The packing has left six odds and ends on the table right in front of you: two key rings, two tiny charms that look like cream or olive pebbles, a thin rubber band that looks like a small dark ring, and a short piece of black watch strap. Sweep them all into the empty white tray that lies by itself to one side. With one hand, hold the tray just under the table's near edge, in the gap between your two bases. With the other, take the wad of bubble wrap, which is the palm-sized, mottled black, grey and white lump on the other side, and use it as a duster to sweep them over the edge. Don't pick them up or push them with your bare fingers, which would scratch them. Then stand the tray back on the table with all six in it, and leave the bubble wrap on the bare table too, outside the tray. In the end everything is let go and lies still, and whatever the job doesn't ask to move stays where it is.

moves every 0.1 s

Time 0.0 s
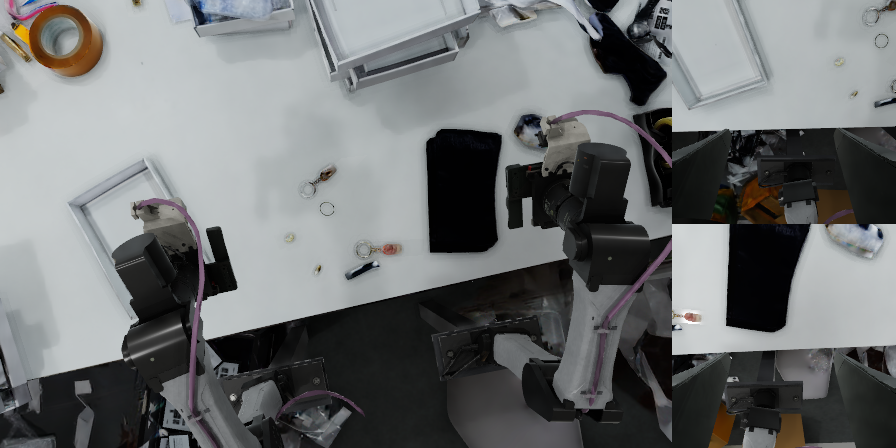C587 R582731277493588547598498518087 L446731248491588547598499521087

R504509507498494498500 L496509497498505501500
R507518514497488496500 L492517495496511502500
R510527521495482495500 L489523493495516503495
R511530523494479494500 L489521494496520504495
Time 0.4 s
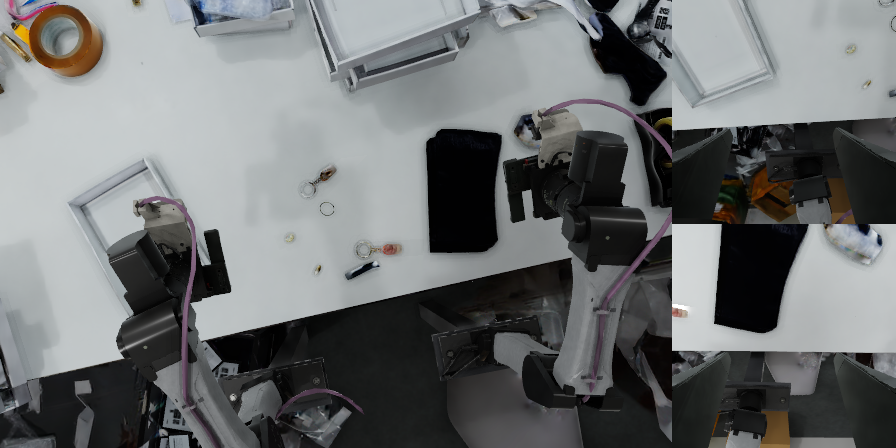C587 R584737281492590542596496527087 L443738246494591540599500515084

R511530524495477494500 L489521493496522504495
R511528524496476494500 L489520494497523504500
R511528524496476494500 L489521494497523504500
R511529524496475494500 L490521494497523504500
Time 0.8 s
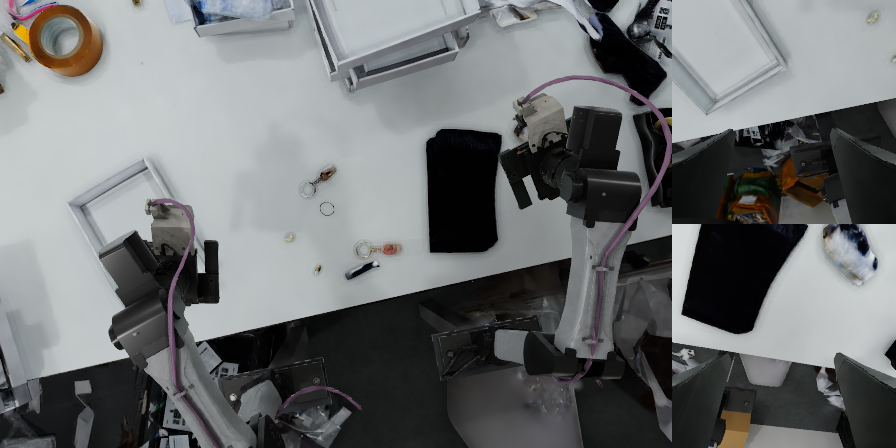C587 R588747288490593534588492548087 L438747243499594534600503496081

R511531525495475494500 L489522494497523504495
R512531525495475494500 L488522495497524504495
R513531526495475494500 L488523495497524504495
R514528528497474494500 L488524495496524504500
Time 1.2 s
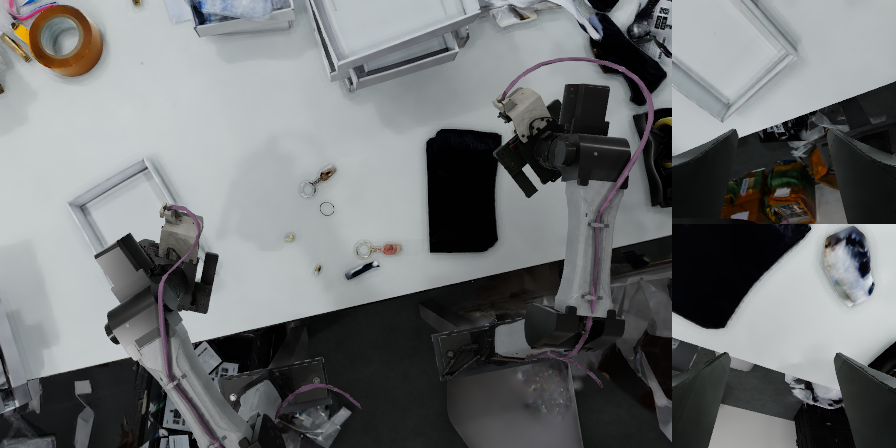C587 R591759294489597522573493568087 L434755240502596527597505476075

R514525531498474494500 L487526495496524504500
R515523533499474494500 L486528495495524504500
R516523534499474494500 L485529495494525504495
R517524533499474493500 L484529494494525504495
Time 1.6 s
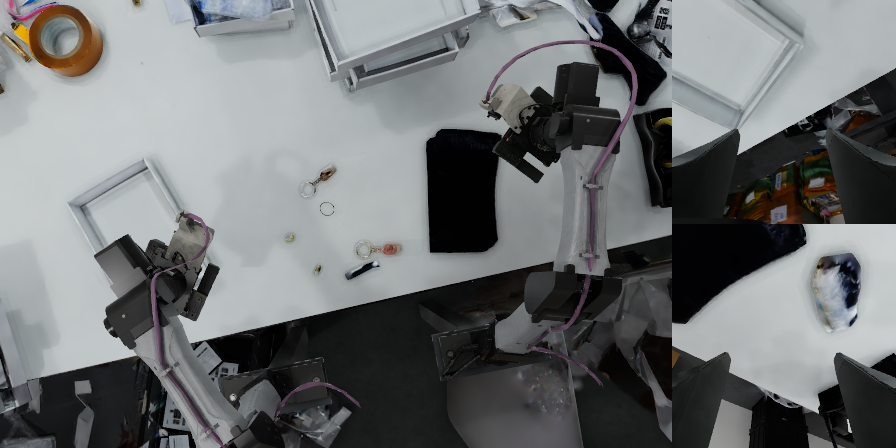C587 R595770303489599512554496584087 L430764237505598520590505456071

R519525532498474492500 L483530493494525505494
R519525532498474492500 L482530492493525505500
R519525531497475492500 L482530492492525505500
R520525529497475492500 L481530492492525505500
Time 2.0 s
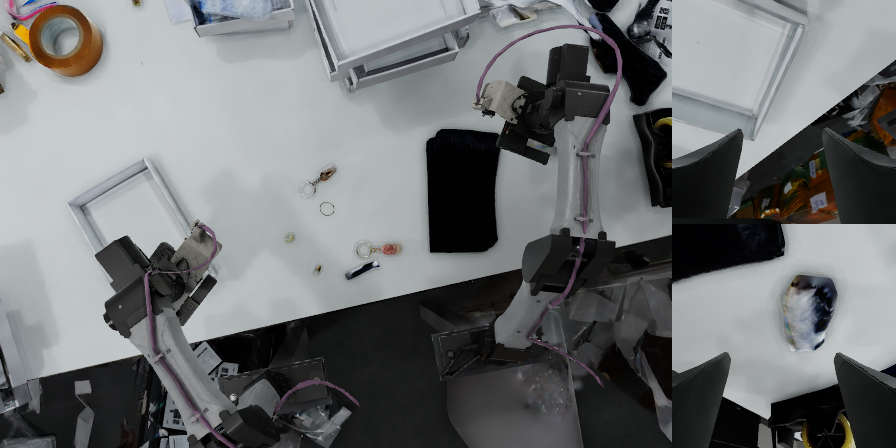C587 R599780312492600506532497595087 L425774234505599512578503437067

R519524526497477492500 L483528492493523504495
R517522522498480493500 L485524493494521504495
R515518518498483494500 L488520495495518503500
R512511514499488495500 L491514497496514502500
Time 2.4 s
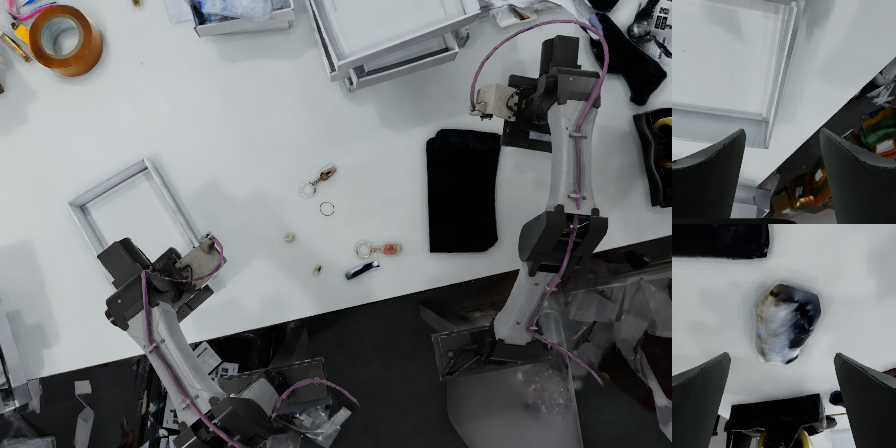C587 R602789318497600500513500599087 L421782232504600505565501424062

R510509511500492496500 L492512497497512502500
R508509507501495497500 L492511498497511502500
R507509506501497498500 L493511497497510501500
R506512503 L494511498497509501500
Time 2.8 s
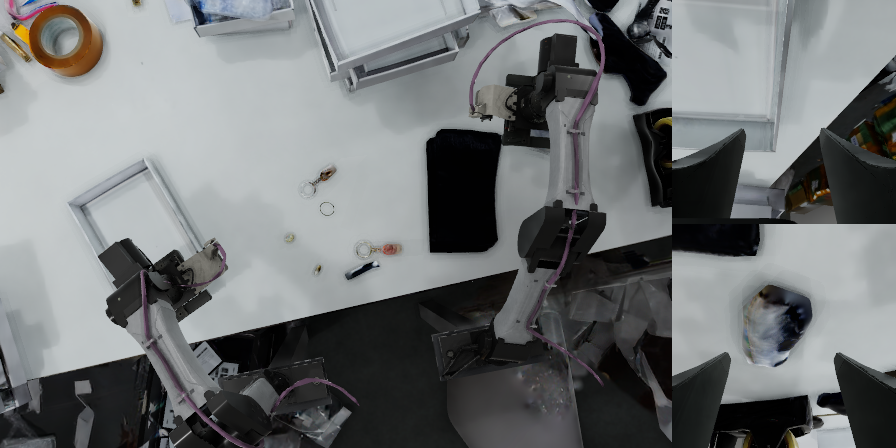C587 R603791320499600501508499600087 L419785231503600501558499419062

R505513501 L495510498498508501500
R505515500499498499500 L495509498498507501500
R505516500 L495509498498507501500
R505514499 L495508499498507501500
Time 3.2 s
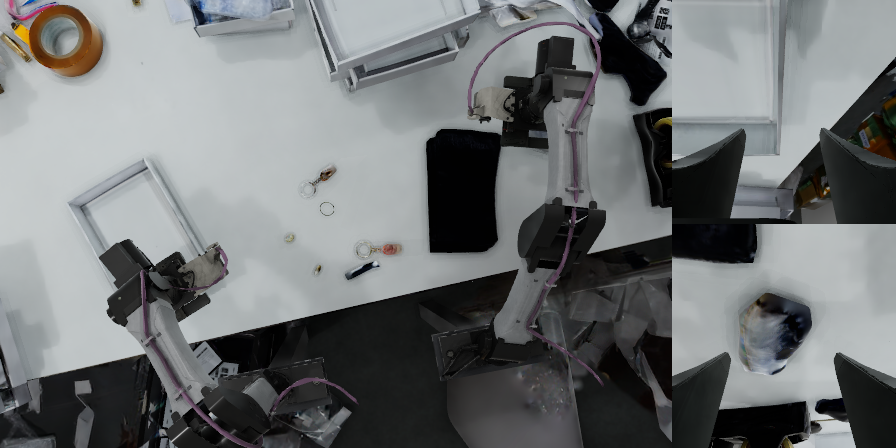C587 R603794320499600501507499600087 L418788230502600499553499415062

R505509500 L497506499499505500500
R505507499 L498504500499504500500
R505507499 L499503500
R505506499 L499502501
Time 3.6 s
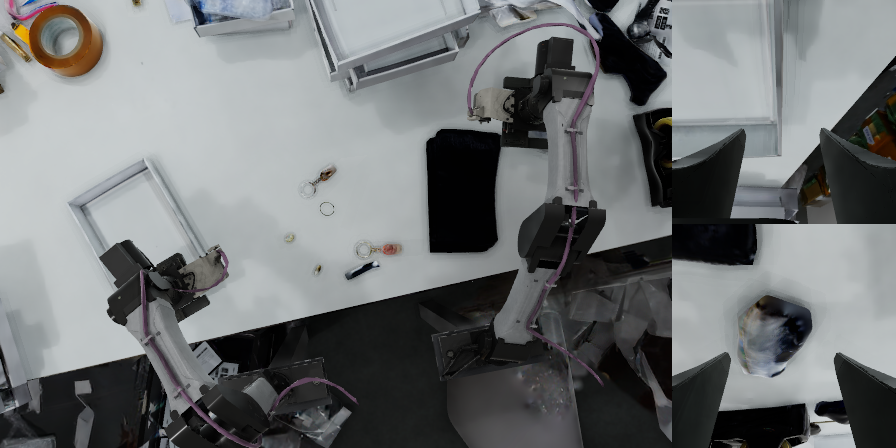C587 R603795320499600501506499600087 L418788230501600498551498414062

R504505499 L499502501
R502504499 L499502501
R501503500 L500502501
hold
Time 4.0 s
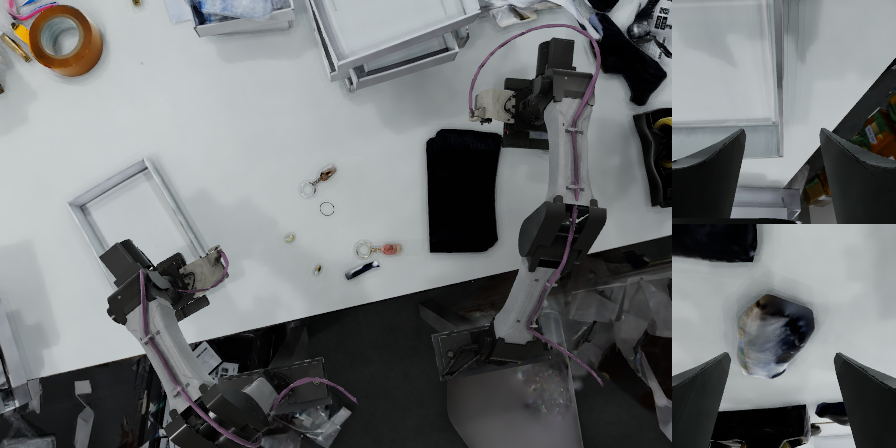C587 R604796320499600500506500600087 L417789230501600498550498413062

hold
hold
hold
hold
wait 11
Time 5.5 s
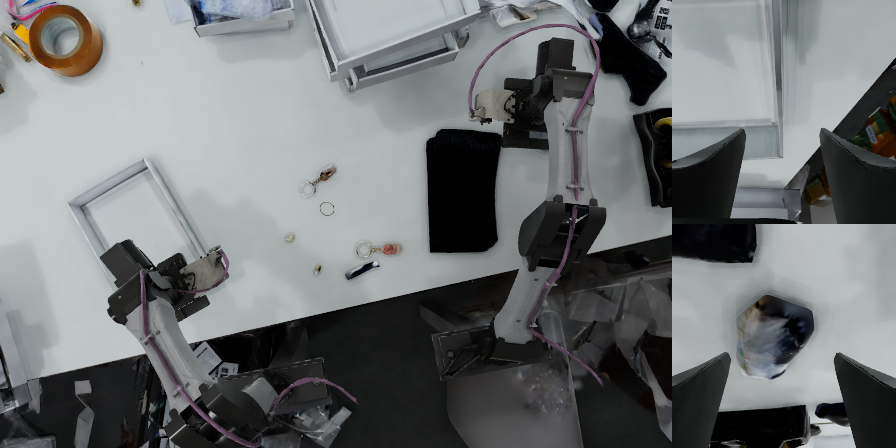C587 R604796320499600500506500600087 L417789230501600498550498413062

hold
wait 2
R498504497500499500500 L499508501
R495508495500497500500 L498517501
R494513492499496500500 L500522500500499500491
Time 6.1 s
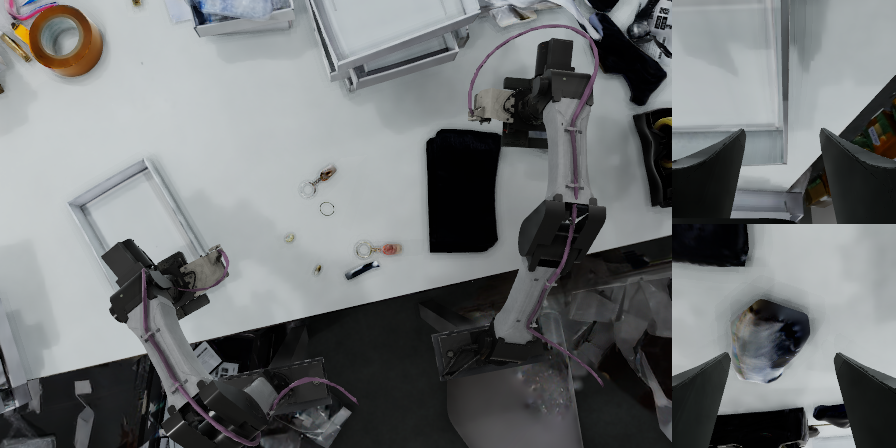C587 R604799320499600501505499600087 L417792231501600499550499413061

R494513489498496500500 L502521498499499499491
R494507492500497500500 L502516498500499499494
R495500494 L501509499
R495497495 L501507499500499499494
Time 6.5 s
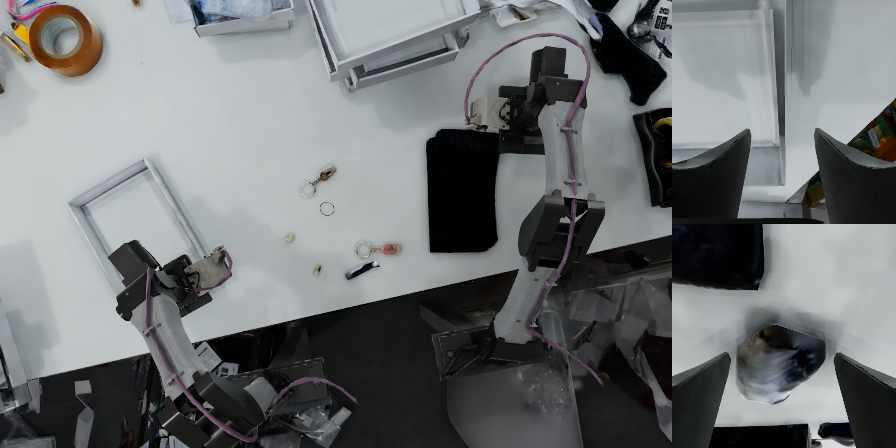C587 R604804318499600498504502600087 L417797230501600499550498413052

R496496497 L500507500500499500494
R496498497 L500509499
R496499496 L501509499
R496500496 L501509499
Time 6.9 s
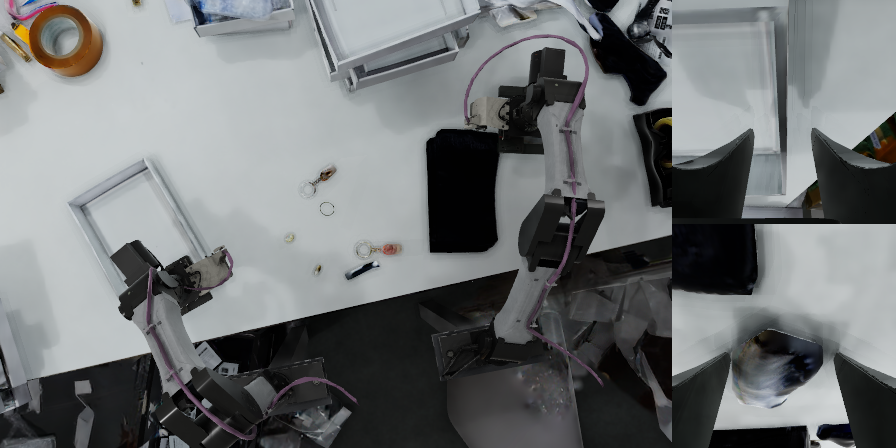C587 R604806319500600500504500600087 L417800231501600499550499413048

R495502494 L501508499
R495501494 L501505499
R495501493
R495501493
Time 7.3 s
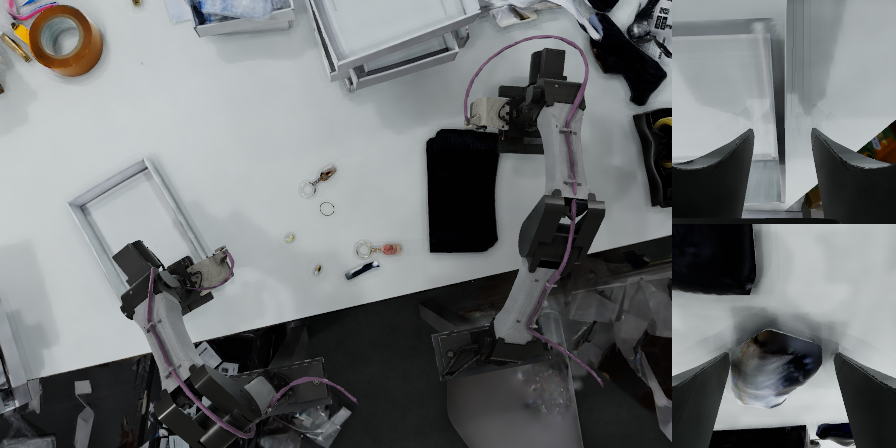C587 R605806319500600501504499600087 L417802230501600499550498413048

R495501493
R495501493
R495501493
R495501493
R495501493
R496502494
R496502494
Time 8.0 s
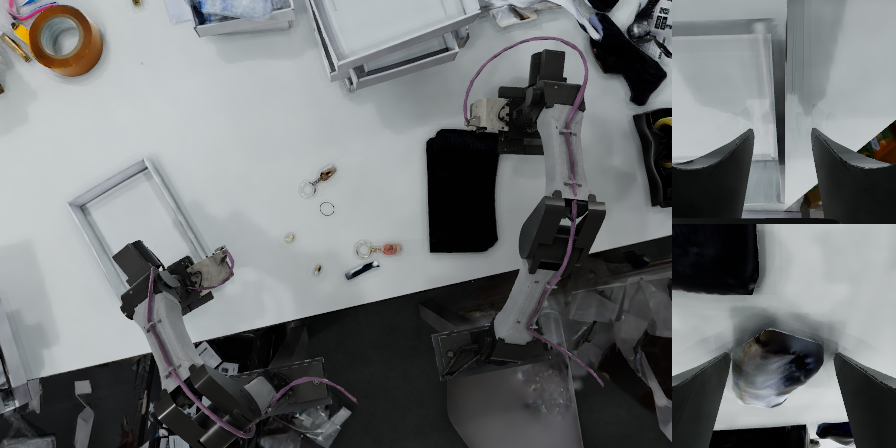C587 R604806319500600501503499600087 L417802230501600499550498414048

R496502495
R497501496
R497501497
R497501498
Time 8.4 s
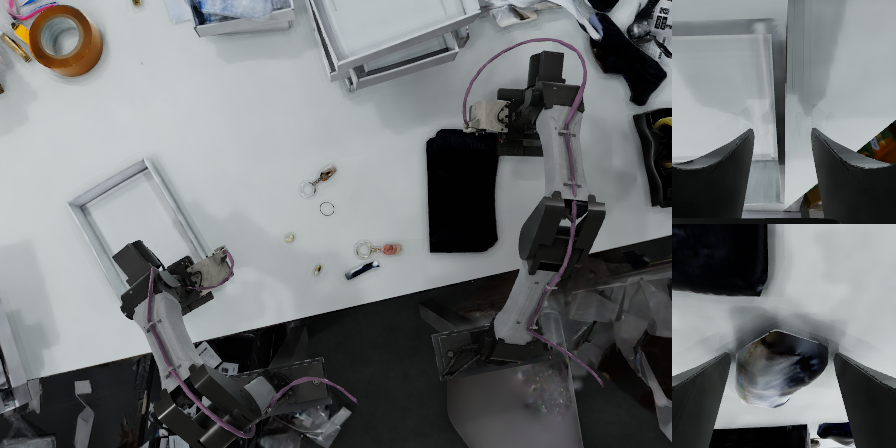C587 R604806318501600501503499600087 L417802230501600499550498414048

R497501498
R497501499
R497501499
R496500497499499501500 L500500500500501499460
R495499495498498501500 L501500500500501499460
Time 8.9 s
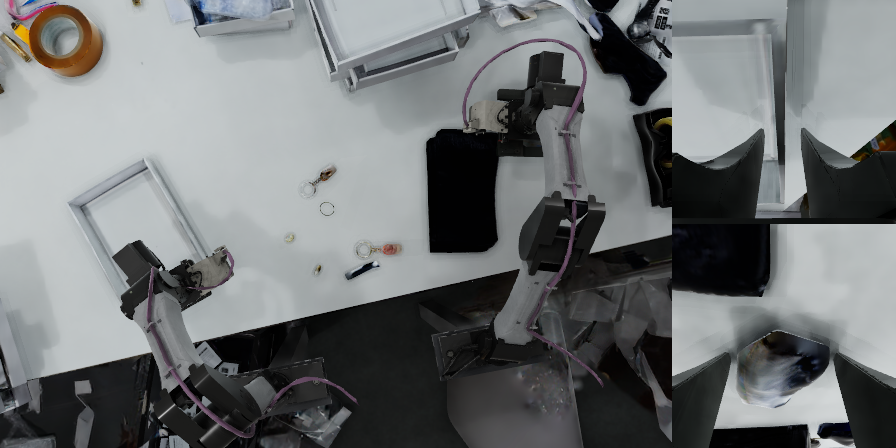C587 R604806318501600500503500600087 L417802230501600498550498414019

R496499496498499501463 L501499501500501499470
R496499498499499501463 L501499501500501499493
R496499498499499501478
R497499498499499501483 L500499502
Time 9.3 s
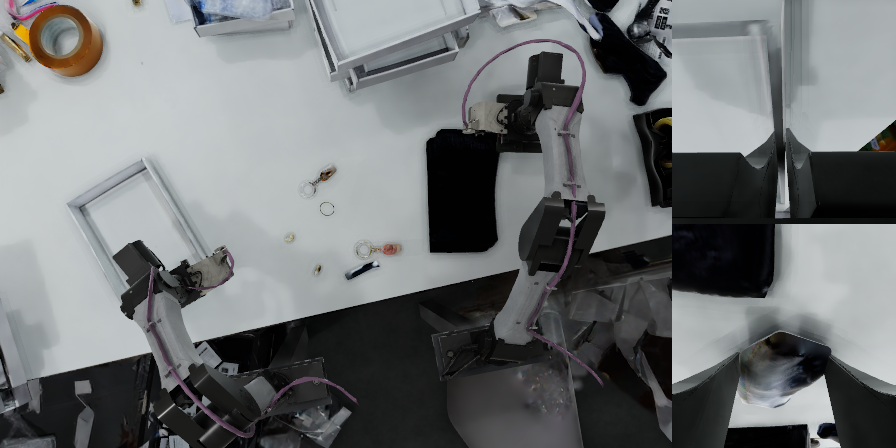C587 R604806317501600500502500600068 L417802230501600498550498414005

R497499498499499501483 L500499502
R496499498499499501483 L500499502
R497499498 L500499502
R497499499 L500499502
R497499499 L500499502
R497499500 L500499502
R498499500 L500493502
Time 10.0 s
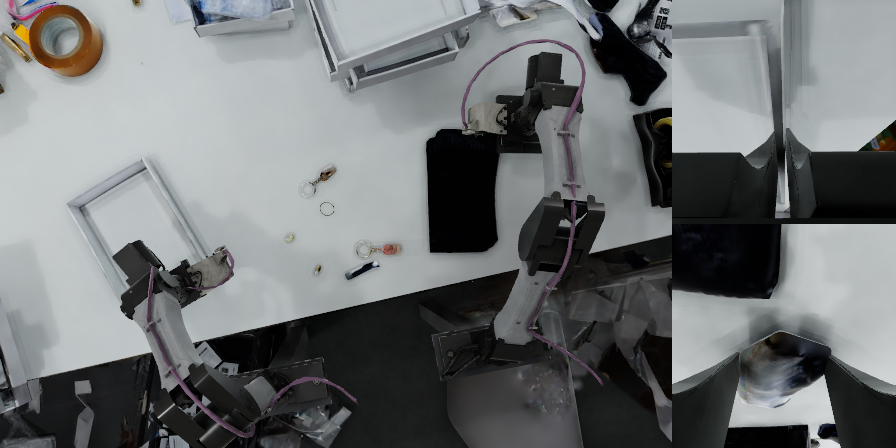C587 R604806317501600499502501600068 L417802230501600498550498413005

R498499500 L500487502
R499493501 L501477502
R499486501 L500469503
R499475503 L499463504502500503496
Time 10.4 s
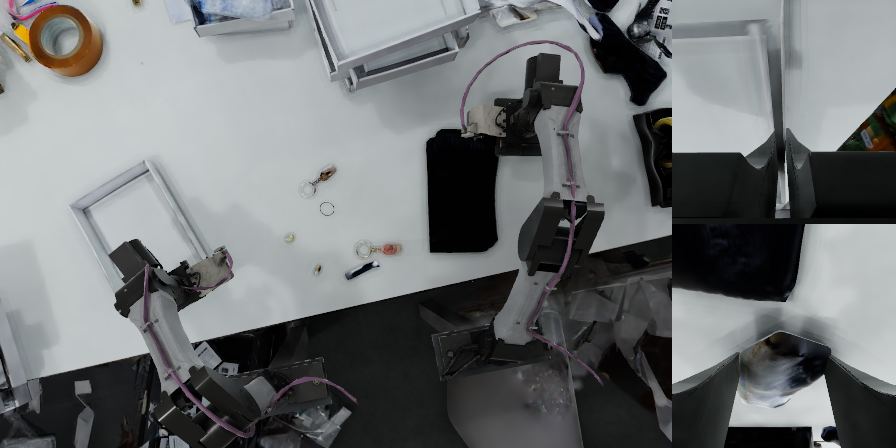C587 R603805314500600494501506600068 L419797229506600494550492414005

R501465509504501500490 L498458507503499504496
R504467516507501499490 L496466508504499506496
R505475517508501499490 L495478508505499506496
R505483513507501498490 L497486505504499505496
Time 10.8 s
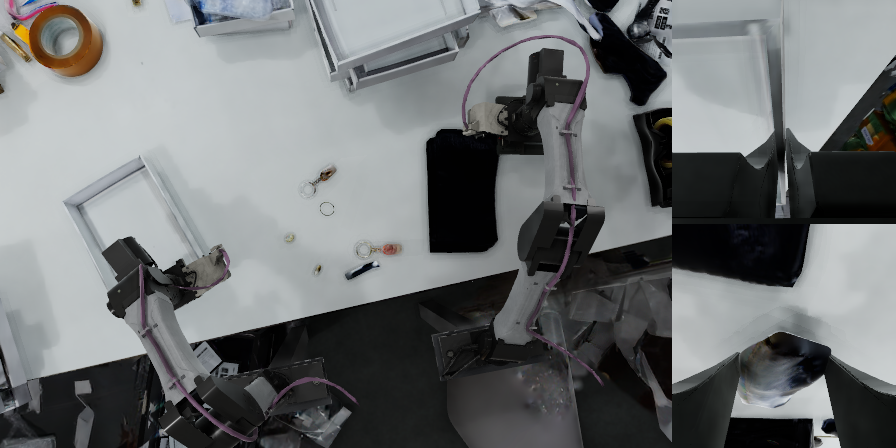C587 R602800314498600493501507600068 L419791230506600495549493413005

R506485512507501498490 L497488503503499504496
R506485512507501498490 L497488503503499504496
R506485512507501498490 L497488504503499505496
R506486511506501498490 L497490503503499504496
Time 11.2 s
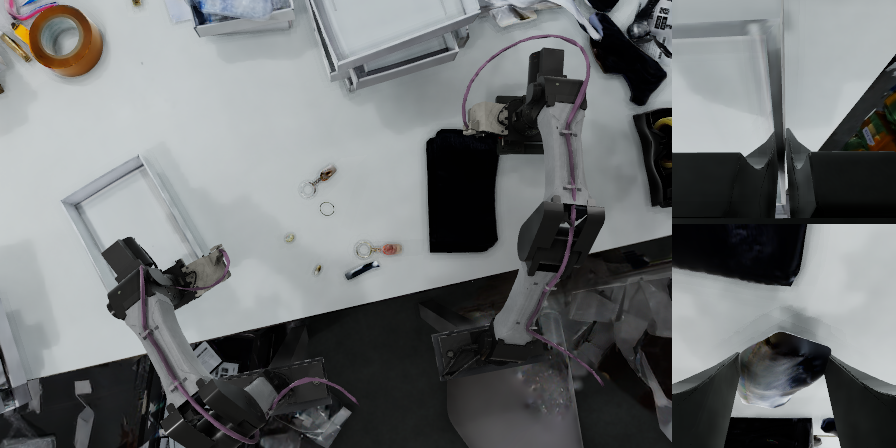C587 R602799315498600494501506600068 L419789230504600497549495413005

R505487509505501498490 L498493502502499503496
R505490506504501498490 L498497500
R504495503
R503499501
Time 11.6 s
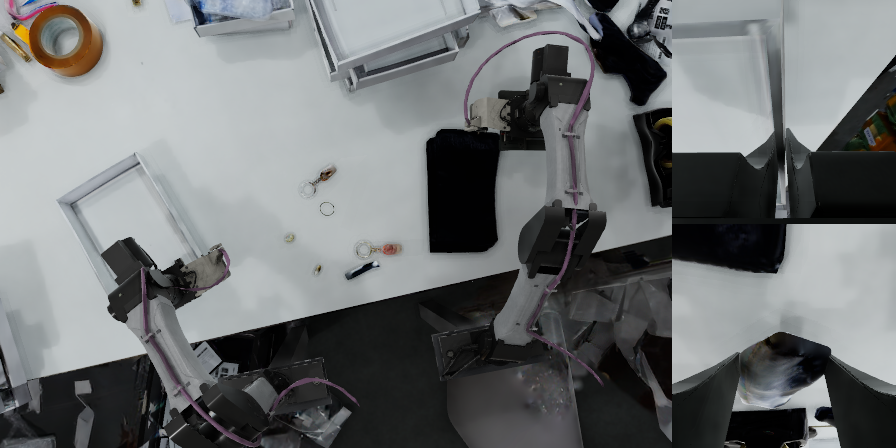C587 R602796317499600499501501600068 L419788231503600498550497413005

R502502500
R502502500
R501502499
R501502499
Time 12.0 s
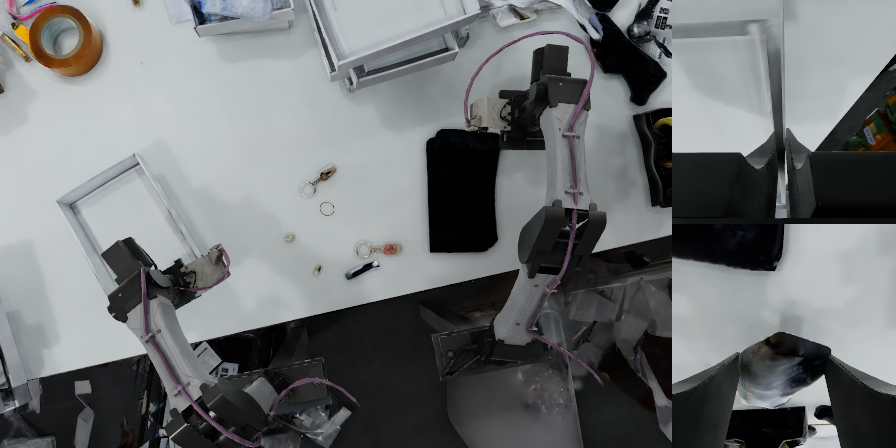C587 R602796317500600499501501600068 L419788231503600498550497414005

R500502499
R500502499
R500502499
R500502499
R500502499
R499502499
R499502499
R500502499
R500502499
R500502499
R498501497499507501490 L515500502500502500496
R497501495499514501490 L530499504499503500496
R498501495499514500490 L530501502
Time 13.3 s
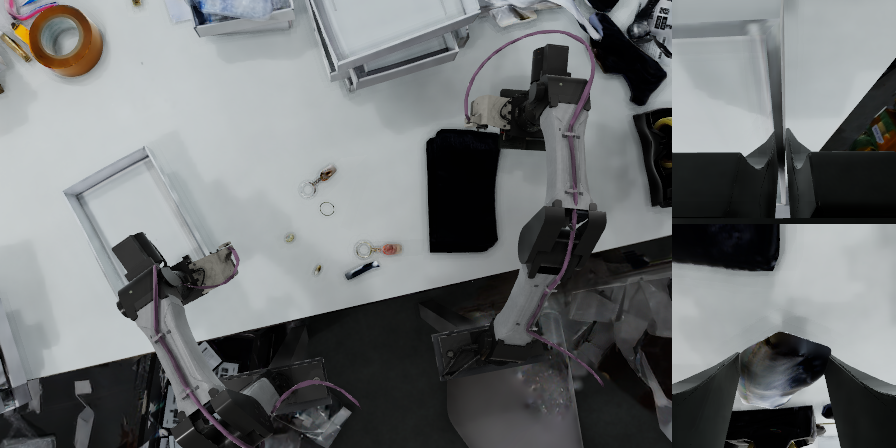C587 R602796316500600499508501600068 L423786234500600500546500411005

R497501495500517500490 L533505498498501499496
R497500494500521500490 L537508494496500498496
R496500492499524501490 L543507496496501498496
R495500491499526501490 L543506496497501498496
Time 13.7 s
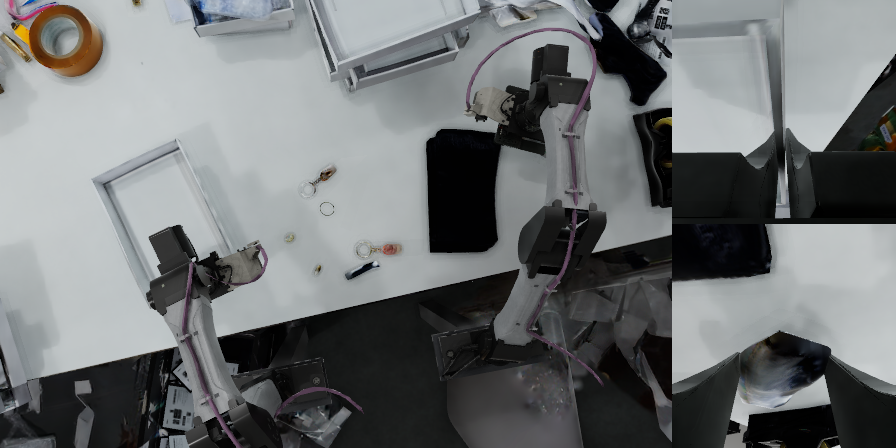C587 R602796315500600499528501596068 L435785236500600500541500409005

R494499492499527500490 L541506495497500498496
R494499492500527500490 L540506494496500498496
R493499493500528500490 L539507494496499498496
R492499492500528501490 L538507493496499498496
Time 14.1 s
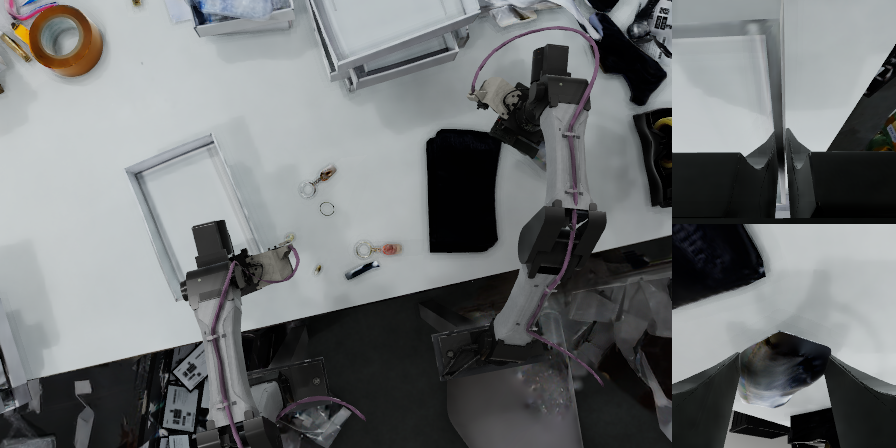C587 R601796312500600499553501585068 L448784238500600500536501407005

R492498491499528501490 L537507492495499498496
R492498490499528501490 L537507492495499499496
R492497491500528500490 L537507491496499499496
R492497491500528500490 L536507490496498499496
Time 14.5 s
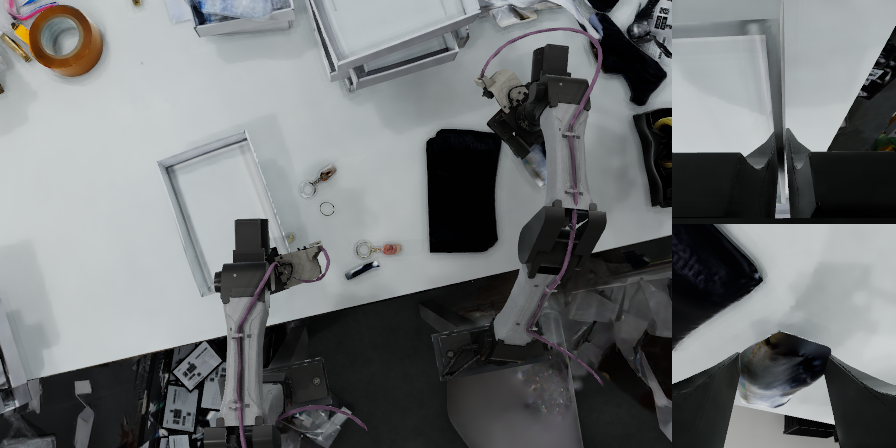C587 R600796311500600499574501567068 L460784239500600500531500405005

R492497489499528500490 L535507487496498499496
R493496488499528501490 L535507487495498499496
R493496488500528501490 L534507485495498499496
R493495488500528501490 L534507486495498499496
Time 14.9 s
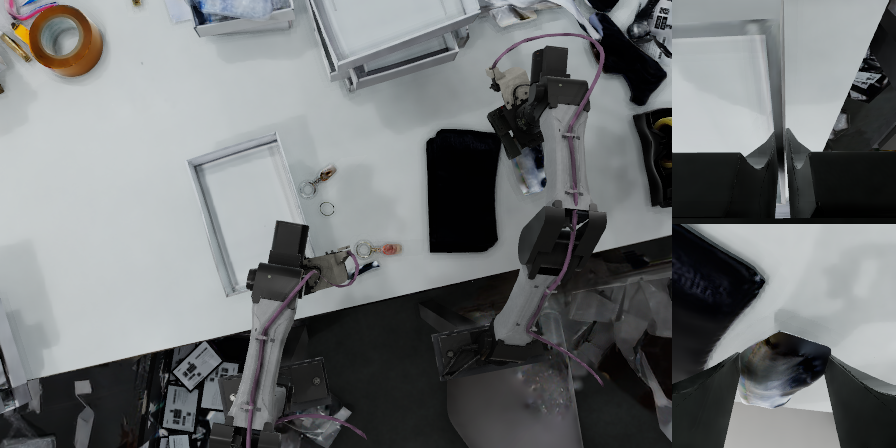C587 R598796308500600498589501545068 L473784238500600500528500404005

R493494490500528500490 L534507485496498500496
R493494491501528500490 L534507484496498500496
R494495490501528500490 L533507483496498500496
R495495490501529500490 L532507482495498500496
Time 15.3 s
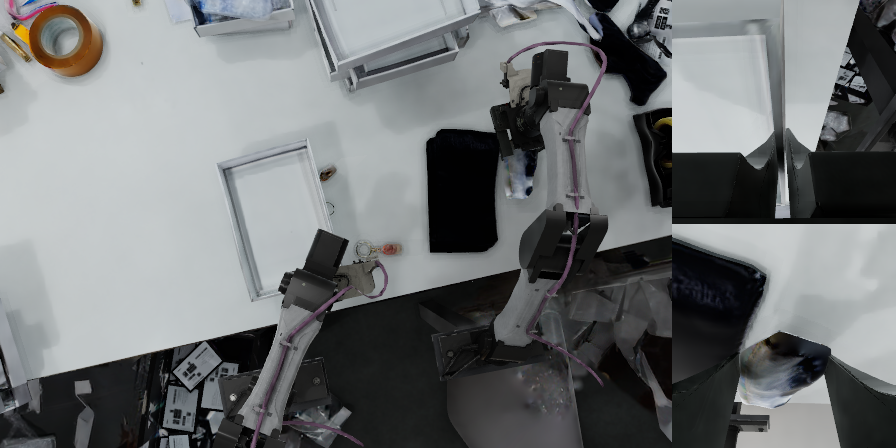C587 R595796305500600498598501520068 L485784235500600500524500403005

R496495490500529500490 L532507481495498501496
R497496490500529500490 L532507481496498501496
R498496490500529500490 L532507481496497501496
R498495491501529500490 L532507480496497501496
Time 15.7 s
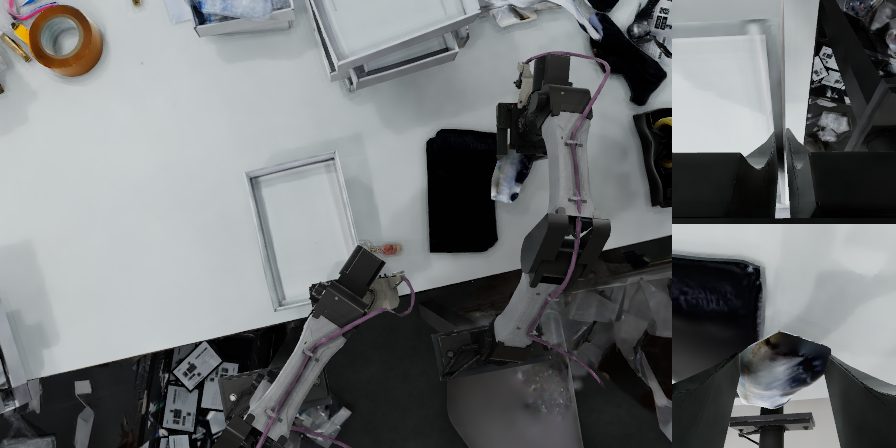C587 R594795303499600498600500493068 L496785229500600498521498402005

R497495491501529500490 L531507479496497501496
R497495491501529500490 L531506479497497501496
R496496490500530500490 L531505478498496501496
R497496490500530500490 L531505477498496501496
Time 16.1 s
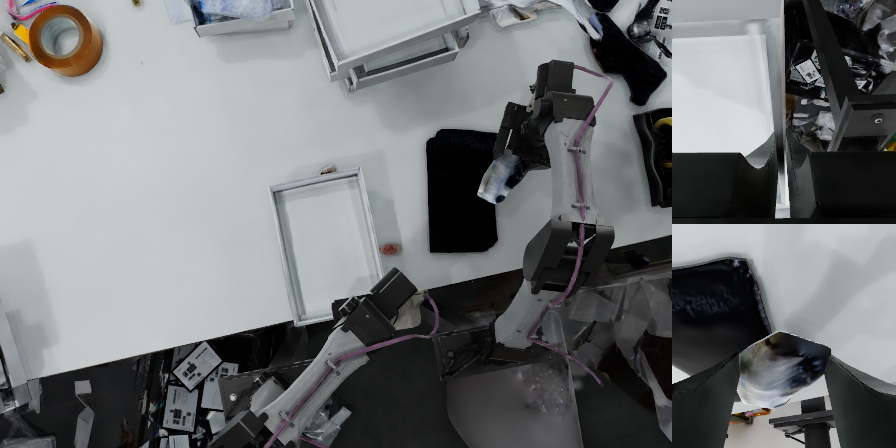C587 R592795301499600498594500466068 L506785221499600497518497402005

R497496491500530500490 L530506476498496501496
R497496491501529500490 L530506475498496501496
R496496491501529500490 L528506472499496501496
R495496490501529500490 L527506471499496501496
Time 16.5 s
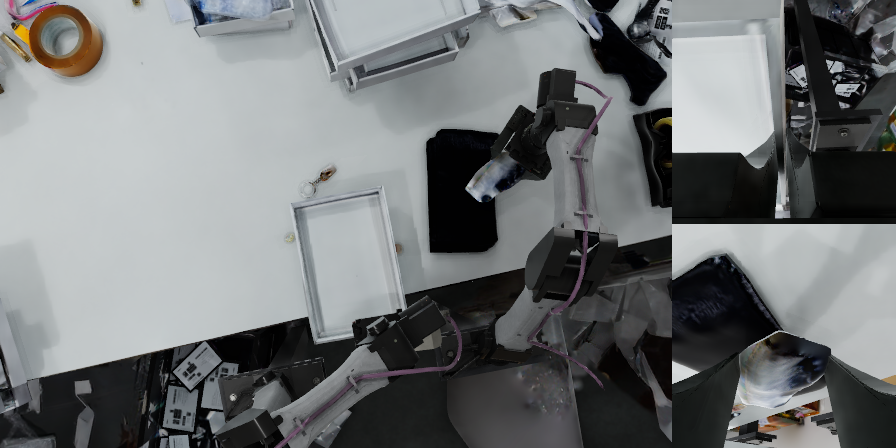C587 R590794298500600499581500441068 L515786212499600497516497401005

R495497490500529500490 L524506469499496501496
R495497490500529501490 L523506468499495502496
R494498491500529500490 L520506466499495502496
R493498491501529500490 L519507465499495502496
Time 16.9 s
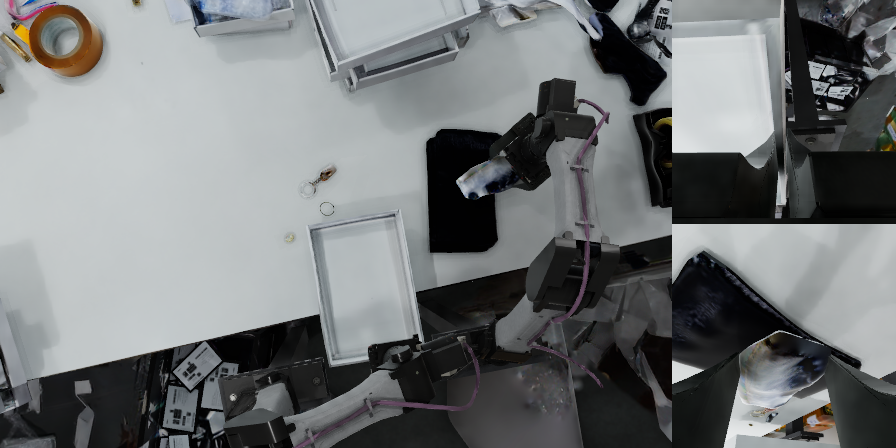C587 R588794295500600499562499422068 L522786200499600497515498401005

R491497490501528500490 L516507464499495502496
R489497489501528500490 L515507463499495502496
R488498490501527500490 L513507462499494502496
R485499490501526500490 L513507461499494502496
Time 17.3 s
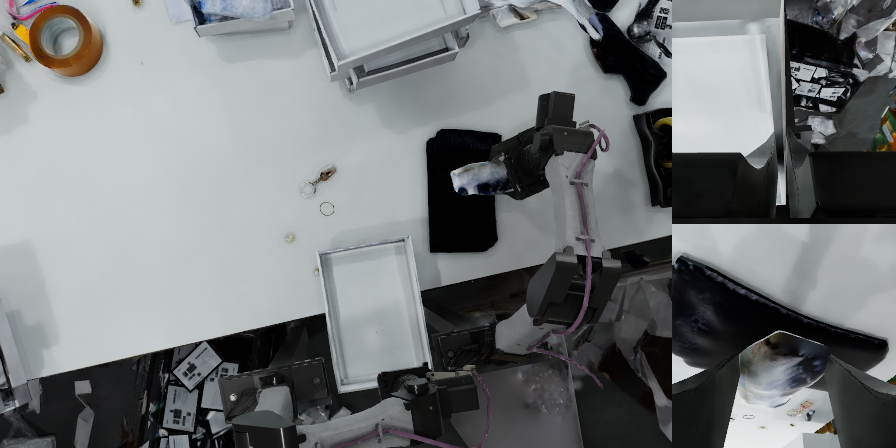C587 R586793292500600501538501408068 L526787188499600497515498401005

R478500488501522500490 L512507460499494502496
R473500487501520500490 L511507459500494502496
R466501487502510500490 L510507461500494502496
R461502487502502499490 L510507462500494502496
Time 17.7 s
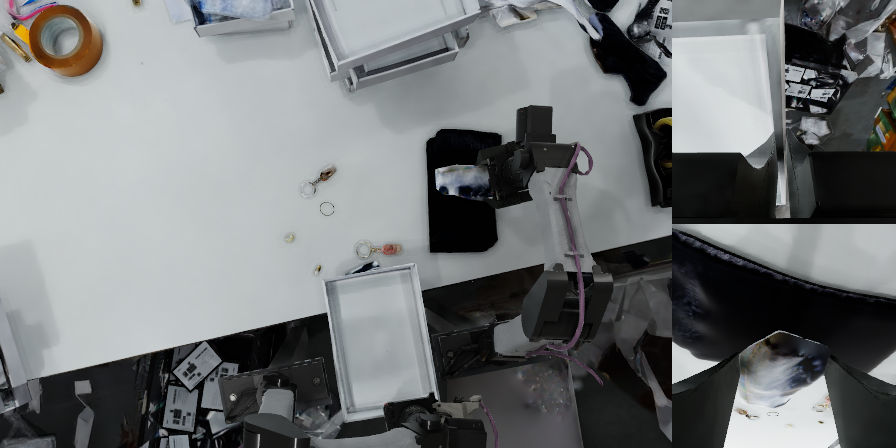C587 R576793289500600503525503403068 L529787174500600497515497401005

R468503489502498499490 L509507472500494502496
R468503488502495498490 L509508470500495502496
R467503488502493498490 L510508466501495502496
R473503489502493498490 L508508471501496503496
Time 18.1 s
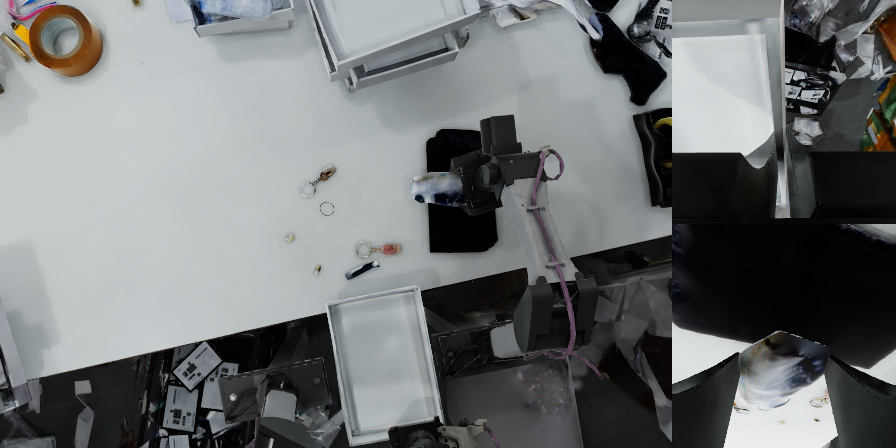C587 R564793286500600506532506405068 L531788163500600496516496401005

R471504489502492498490 L508515471501495503496
R470504488502491497490 L509522471501495502496
R474504489502492497490 L507522475501496503496
R472503489502491497490 L503528486502497503496
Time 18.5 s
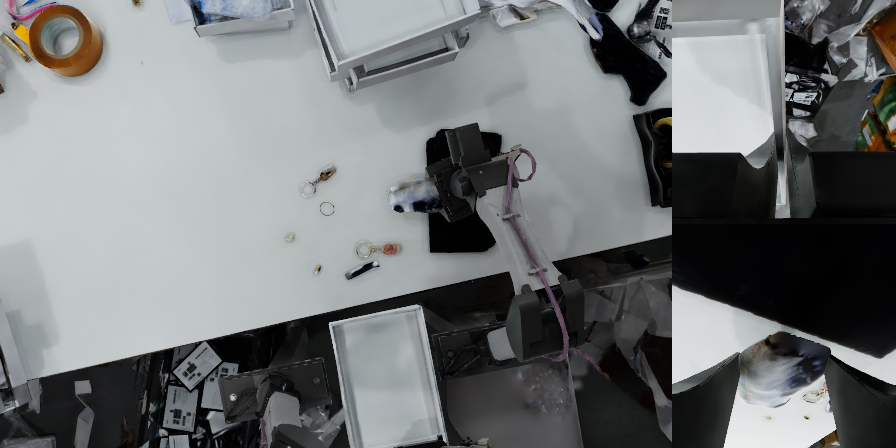C587 R553794283499600509542509409068 L533792153500600496517496402005

R470504489503490497490 L503534496502496502496
R475504490502492497490 L499532500502497503496
R476509489502492497490 L488540506504498508496
R475515490502492497490 L486547507504499508496
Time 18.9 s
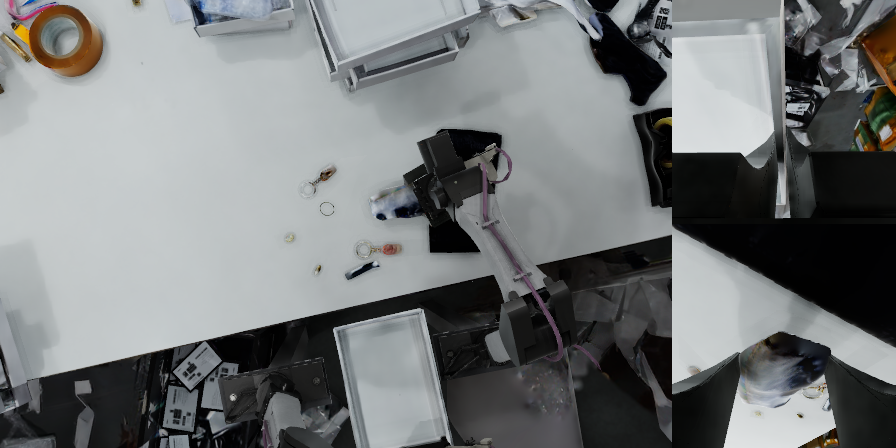C587 R543795282498599514551513415068 L537799151504600494519494402005

R483514491501494497490 L487553507504499507496
R494512492499497496490 L484554508504499508496
R503511494498500496490 L484554508504499508496
R505511496498500496490 L484553509504499508496
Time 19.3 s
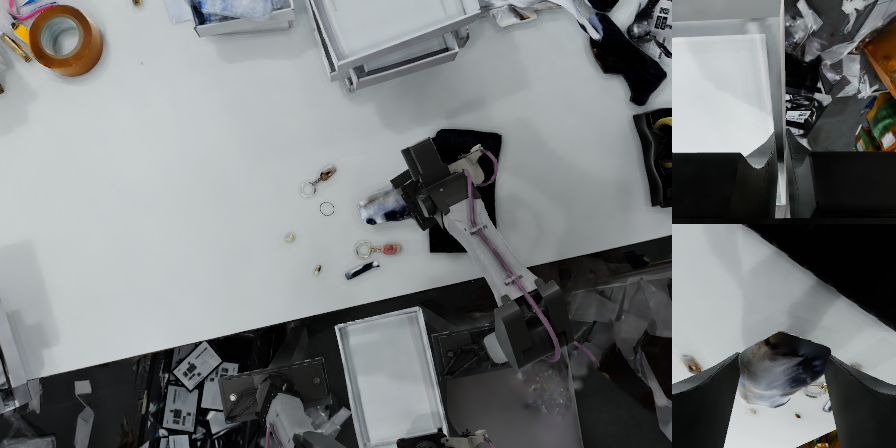C587 R538795280498599516554514417068 L538812151504600494519494402005

R506510496498500496490 L482553509504499508496
R505510496498500497490 L481553510504499508496
R504509496498500497490 L478546519504499507496
R502507497 L475537526504499507496
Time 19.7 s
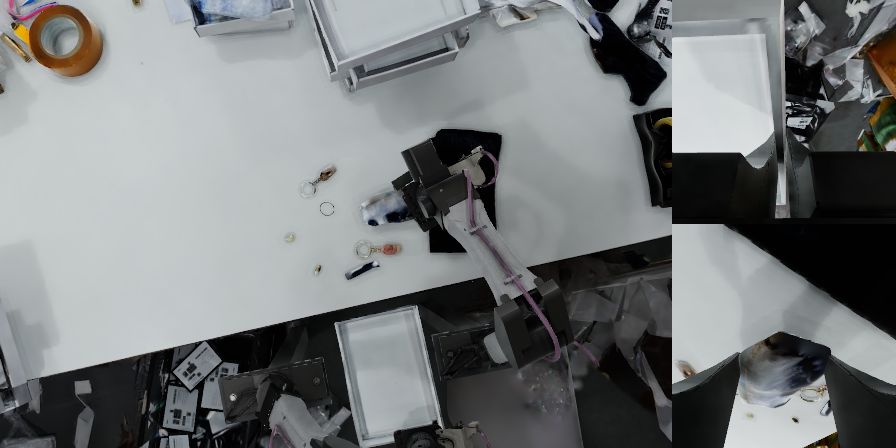C587 R539796280500599515554513417068 L537825152504600495519494402005

R501506499 L475528528504500508496
R500504498 L478521529503500507496
R500502499 L479517526503501506496
L478514524503502506496
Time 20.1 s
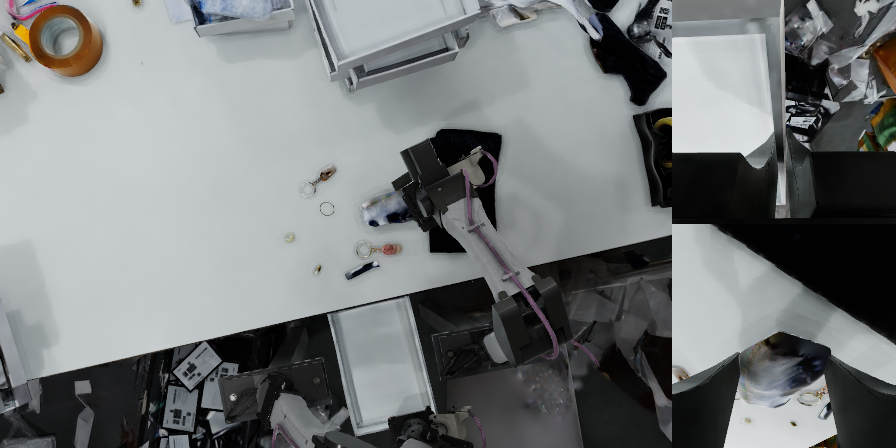C587 R540798279501599514555511417068 L534828158502600495521495402005

L480511520503502506496
L483509518502502505496
L484508518502502504496
L484508518502501504496
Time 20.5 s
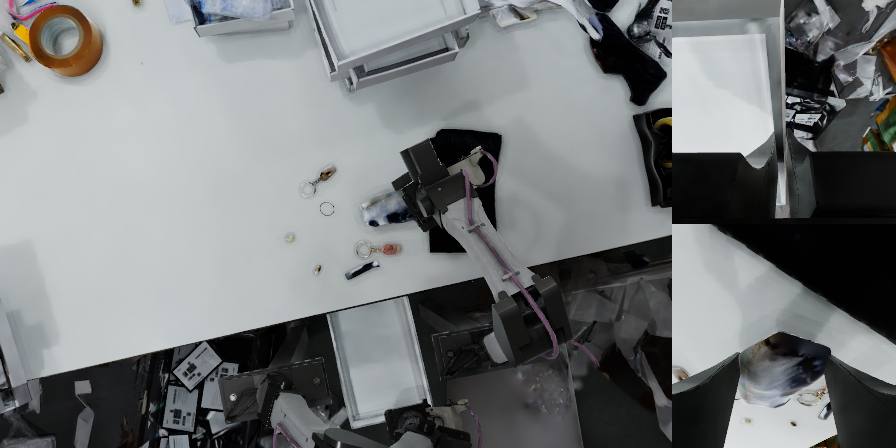C587 R540798279501599514555511417068 L532829161500600496520496402005

L485507517502501503496
L487506513502501503496
L488505510502501503496
L489504509501501503496
